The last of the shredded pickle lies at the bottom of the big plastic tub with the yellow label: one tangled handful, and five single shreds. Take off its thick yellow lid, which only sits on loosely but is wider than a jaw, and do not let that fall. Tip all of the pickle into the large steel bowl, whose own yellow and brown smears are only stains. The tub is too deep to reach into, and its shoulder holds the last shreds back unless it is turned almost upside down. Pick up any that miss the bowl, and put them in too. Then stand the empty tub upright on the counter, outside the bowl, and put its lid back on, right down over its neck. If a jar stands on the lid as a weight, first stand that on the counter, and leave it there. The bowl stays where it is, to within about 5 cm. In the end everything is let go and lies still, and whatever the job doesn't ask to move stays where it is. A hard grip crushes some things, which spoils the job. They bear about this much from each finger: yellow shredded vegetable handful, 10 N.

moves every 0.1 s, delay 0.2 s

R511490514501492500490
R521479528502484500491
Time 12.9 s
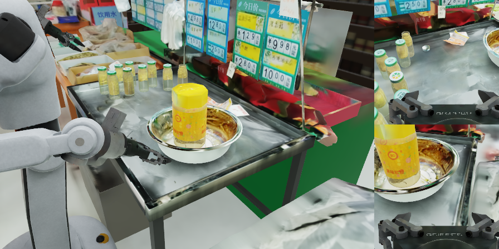C530 R481640429557561555570498429102e361593354 L373594596579559513516501401102e256561518

R530474532502480498484
R530475532501481498488e585493466
R527479528501483499483e578483471
R523483523500485499488
R520486519501488499493
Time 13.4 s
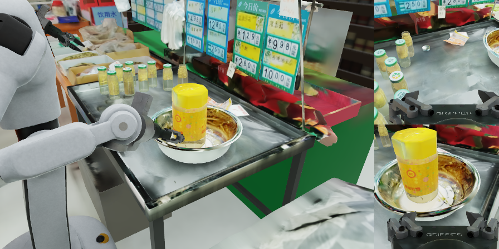C530 R492628446537557573589500454081e392593344 L373594596579559513516501401102e256561518

R522482524501486499488e565473490
R525479529501482499490e579459491
R530478529500481498484
R531478529501482499488
R532477529501482499483
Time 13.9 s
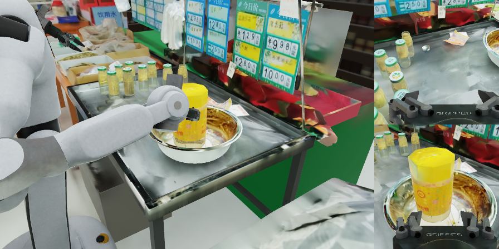C530 R503617461514554583599500483063e427582342 L373594596579559513516501401102e256561518

R533476529501482499488e564507545
R527479525502486499484
R521482520502492499489
R513489512501495500493
R509492509501495500500
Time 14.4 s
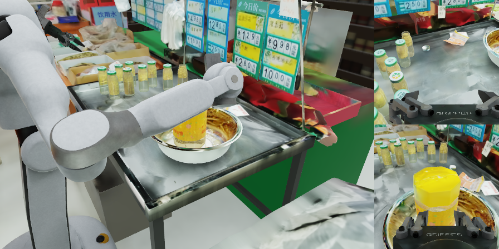C530 R514608474492553585599499510039e454578355 L373594596579559513516501401102e256561518

R507495507501496500500e513492509
R506496506e510489505
R506498502499498499500
R505497503
R504497504501498500500
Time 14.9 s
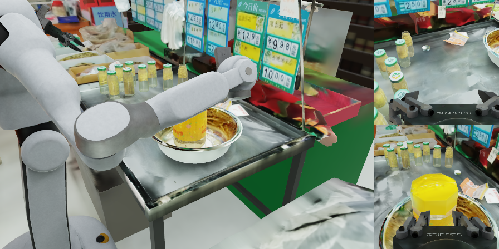C530 R517605478487552584599499517037e461577362 L373594596579559513516501401102e256561518

R503497504501497501500
R503498503e507490502
R502499502e504489498
R502502498
hold
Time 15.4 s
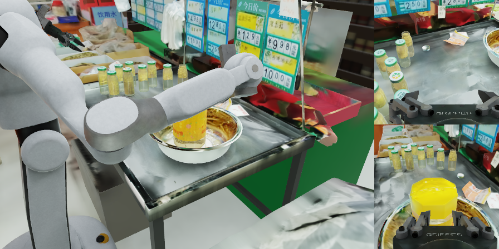C530 R518604480483551584598499520037e464576364 L373594596579559513516501401102e256561518

hold
hold
hold
hold
hold
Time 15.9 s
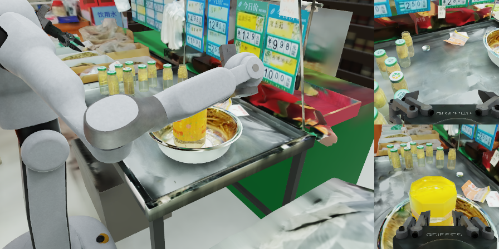C530 R518604479484551584598499520037e464575364 L373594596579559513516501401102e256562518

hold
L501501500e500501500
L504503499498499497500e501505499
L509506498496498494500e502510498
L513510497494497492500e503514497
L517512495492496490500e505519496
L521515494490495488500e506523496
L527516493488495486500e508527496
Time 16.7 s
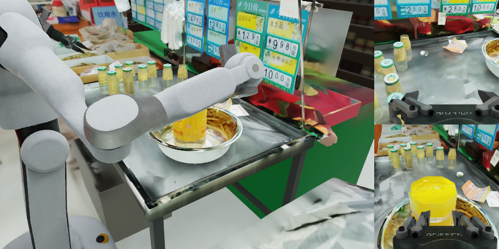C530 R518604479484551584598499520037e464574364 L378597595585551512519491402102e258567517

L531518491486495485500e511530497
L536518489484494484500e513532496
L540519486482493484500e515534496
L545519482481494484500e518535496
L549519478480495484500e521536498
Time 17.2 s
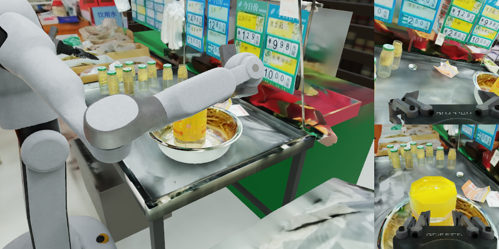C530 R518604479484551584598499520037e464574364 L395606591595529512523460411102e264582515

L553518474478496485500e524536499
L557518469477497487500e526536500
L560516463476498488500e528534501
L561514456476500490500e530532501
L561512451476502492500e531530502
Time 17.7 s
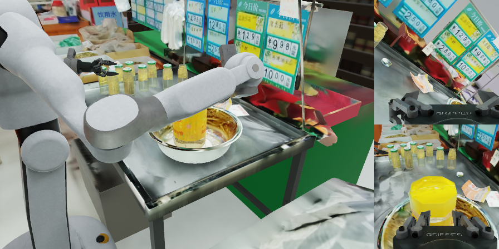C530 R518604479484551584598499520037e464574364 L423615578599507513514424436102e276600515

L560508446477503493500e532528503
L557506441479505495500e532525504
L553504437480507497500e532522505
L548501437482507498500e530519505
L542499437484508499500e528517504
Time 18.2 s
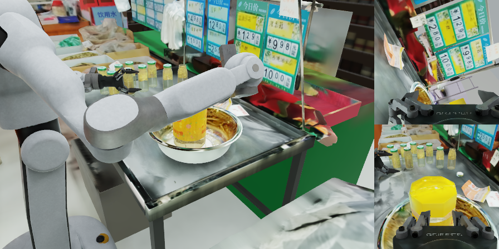C530 R518604479484551584598499520037e464574364 L455619548600500504501403474102e293615517

L534499441487508500500e526514504
L527498449489507501500e522511504
L521498456491507501500e518508504
L514497468495505501500e514506503
L508500482497503501500e508503501
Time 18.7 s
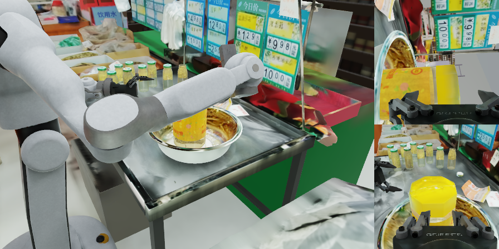C530 R518604479484551584598499520037e464574364 L470619523600500492499400494102e303620519

L503499492e503501500
L501500498
hold
hold
hold
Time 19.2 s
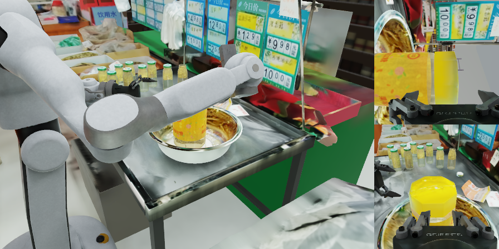C530 R518604479484551584598499520037e464574364 L472619519599500490500400497102e307622519

L506500497500500500464
L511500494500501500464
L511500494500501500474
L512501497500500500492
L514501498e513503509
L512501499e512502512
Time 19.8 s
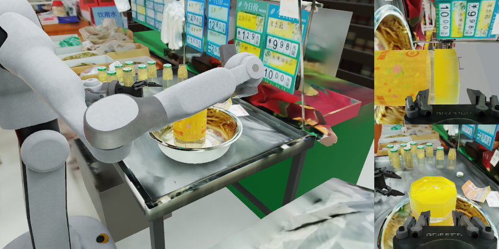C530 R518604479484551584598499520037e464574364 L476619517599500488500400497067e310623520

L512502499
L513502499
L512501499
L511501499
L511501499e511501511
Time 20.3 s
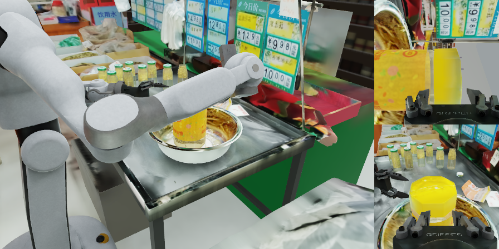C530 R518604479484551584598499520037e464574364 L483619516599500489500400497067e316625523

L508501500501500500495e508499514
L504502500501500500495
L503501500500500500492
L503500500500500500494
L502500500500500500492
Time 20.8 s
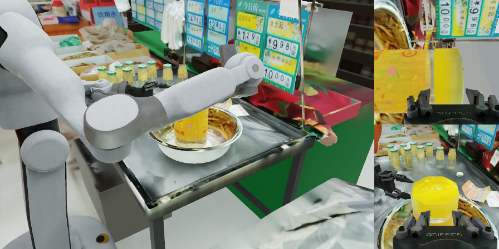C530 R518604479484551584598499520037e464574364 L486619516599500489500400497061e320625525

L502501500500500500495e502498509
L501501500500500500490e502498509
L500502500500500501491
L500502500500500501493
L500502500500500500493
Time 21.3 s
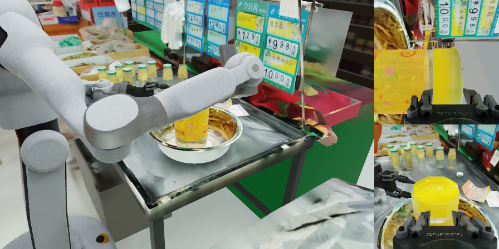C530 R518604479484551584598499520037e464574364 L487618516599500489500400497054e321625527

L500502500500500500493
L500494500
L500486500
L500465501
L500446502
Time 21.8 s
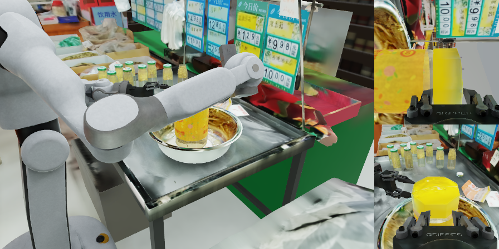C530 R518604479484551584598499520037e464574364 L487617516599502488502400497054e322625528

L500456502501500497490
L500479501
L500496501
L500495501
L500495501
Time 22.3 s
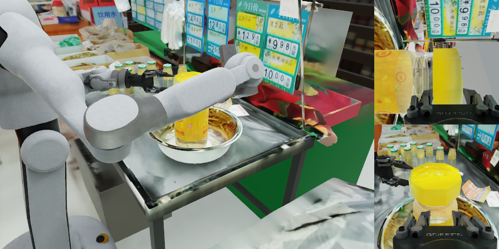C530 R518604479484551584598499520037e464574364 L487605516599501488501400496054e323625529

L500495501
L500496501
L500497501
hold
hold
hold
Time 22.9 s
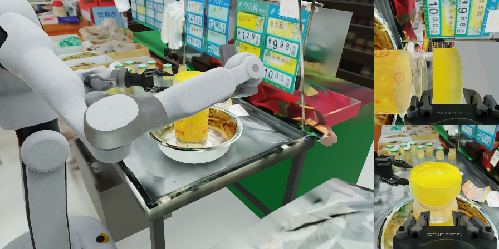C530 R518604479484551584598499520037e464574364 L487605516599501488500400496054e323625530

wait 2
L496487520499498500490
L492475539499497500490
L490467548501496499490
L490467546501497499490
L490468546501497500490
L490468547501496500490
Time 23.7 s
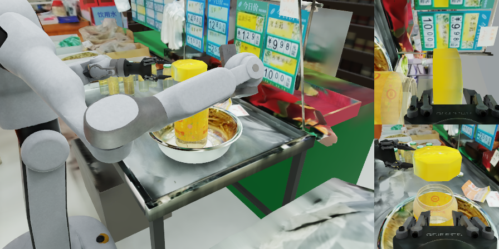C530 R518604479484551584598499520037e464574364 L483593533600500493500400498054e321622536

L489468546501496500490
L489469546501497500490
L490468546501497499490
L490469547500496500490
L490471548500496500490
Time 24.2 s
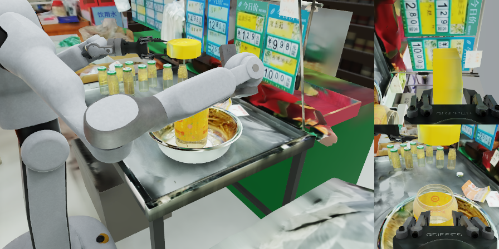C530 R518604479484551584598499520037e464574364 L477577558600500499500400497054e320617546

L490470549501496500490
L491472549501496501490
L491471549500496500490
L494484529
L498497510
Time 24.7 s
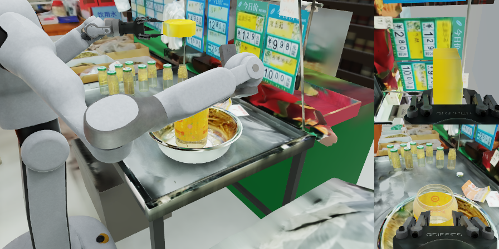C530 R518604479484551584598499520037e464574364 L472561581600500505500400497054e322612556

L501504499
L501504499
L501503499
L501503499
L500503500
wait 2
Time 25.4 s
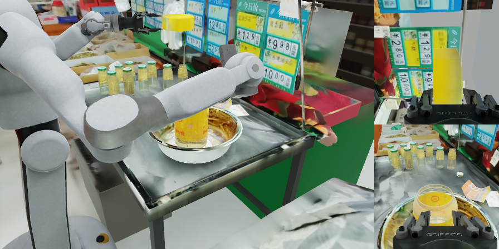C530 R518604479484551584598499520037e464574364 L471560584600500506500400497054e322611558

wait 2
R501500501e500499499
R501499506501502499500e499499498
R502498511502505498500e497498496
R500499516502506498500e497498494
R499500520502507499500e497496494
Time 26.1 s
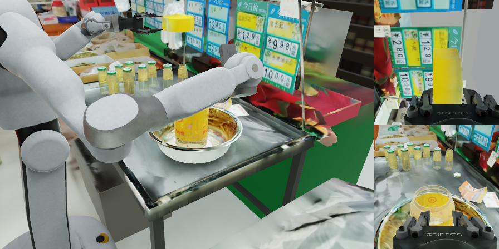C530 R520603483490549586599497514037e463574363 L471560584600500506501400497054e322611558

R498501522502508499500e496496493
R497502521502509499500e495495492
R495504520502510500500e494494490
R493507518501511500500e494494490
R491510516500511501500e494494490
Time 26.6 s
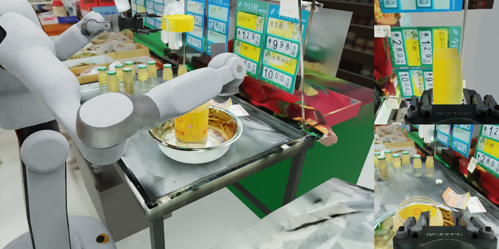C530 R522603492505545589600495497037e461572359 L471560584600500506501400497054e322611558

R489512513499511502500e494494491
R488515508498511502500e494493491
R486516505498510502500e494493491
R486517502497509503500e495494493
R486516500497507503500e496495494
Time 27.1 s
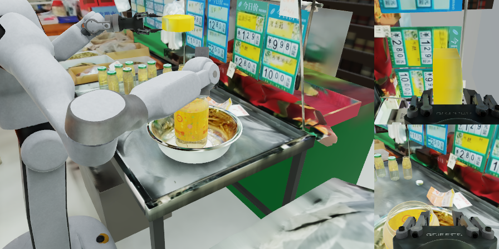C530 R520608497525547585596497474037e459569355 L471560584600500506500400497054e322611558

R488513498497506502500e496496495
R490512498497504501500e497497496
R492507499e498498498
R495503500e499499499
R497501500
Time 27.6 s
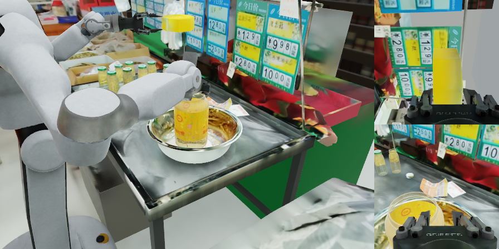C530 R516614496532551580593498464037e457567352 L471560584600500506500400497054e322611558

R498500501
R498501501
R498501501
R498501501
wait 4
R502506509
R504512517
R506516521
R508516520
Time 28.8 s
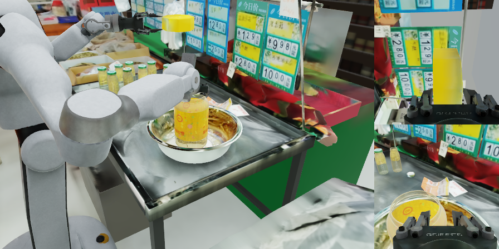C530 R515617499531551580594498465037e458569355 L471560584600500506500400497054e322611558

R508515519
R508514518e512506517
R507512514e510501513
R506510510
R505508508
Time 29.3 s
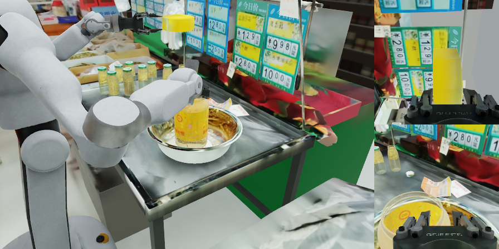C530 R518624509531551580594498465037e463576363 L471560584600500506500400497054e322611558

R505508509
R504505505500501500463
R503502501500501500463
R502500499500501500475e502496500
R501500499500500500494e502495500
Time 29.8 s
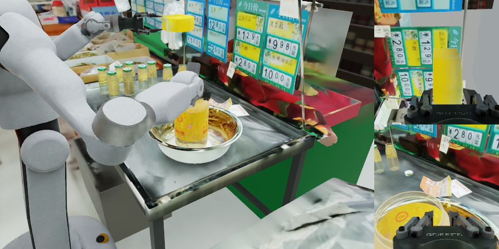C530 R519627512532551580593498464007e465577367 L471560584600500506500400497054e322611558

R501501499499500500495
R501501499500500500495
R502490499
R501480500
R501472501
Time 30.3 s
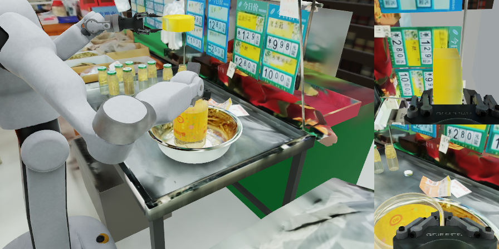C530 R519627511531552580593499464006e465576366 L471560584600500506500400497054e322611558

R500469502
R500480501e504488498
R500490502e504491499
hold
R500498501
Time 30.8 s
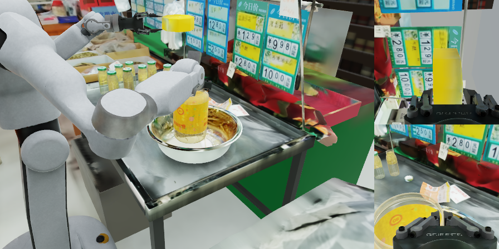C530 R519618512531552580593499464006e466573366 L471560584600500506500400497054e322611558

R501497501
R500497501
hold
hold
hold
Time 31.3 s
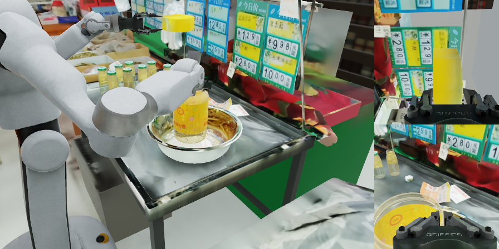C530 R519617512531551580593498464006e466571365 L471560584600500506500400497054e322611558

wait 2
R500496500499496493495
R499492499498492486495
R498491498498491484495
R496492499499490484495
R495492498499490484495
R495493497498490484495
R494492497498490484495
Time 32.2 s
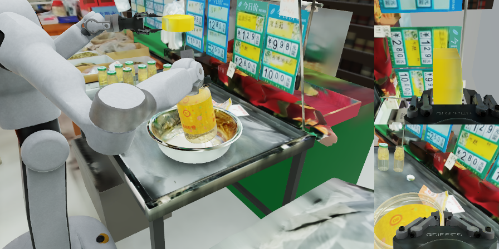C530 R520612512532543584593470480006e466568363 L471560584600500506500400497054e322611558

R494492497499490484495
R493492496499490484495
R493494495499490484495
R493493495499490484495
R493494495499491484495
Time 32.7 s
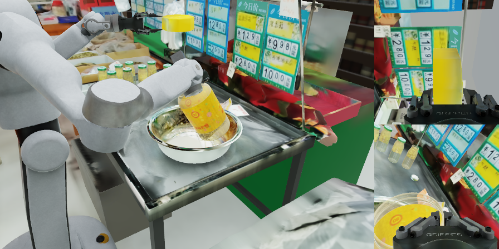C530 R518607511528535589582443497006e464565359 L471560584600500506500400497054e322611558

R492494495500491484495
R492496495500491484495
R493499495500491484495
R492501495500491484495
R493503494500491483495
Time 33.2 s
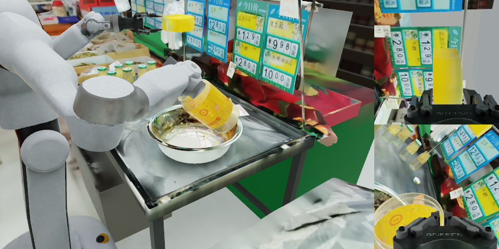C530 R515602509521528594560420510006e462562356 L471560584600500506500400497054e322611558

R493503494501492483495
R494506494501492484495
R493509494501492484495
R495514494501493484495
R495520493501493484495
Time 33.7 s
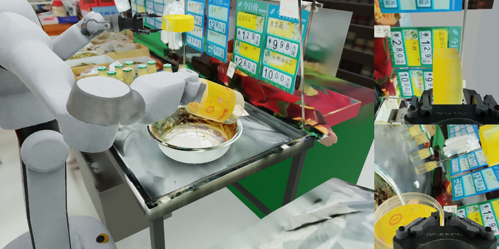C530 R510601508512520597529406515006e461561354 L471560584600500506500400497054e322611558

R495524494501493483495
R495525495502493483495
R494525496502493484495
R495527495502494484495
R496527496502495483495
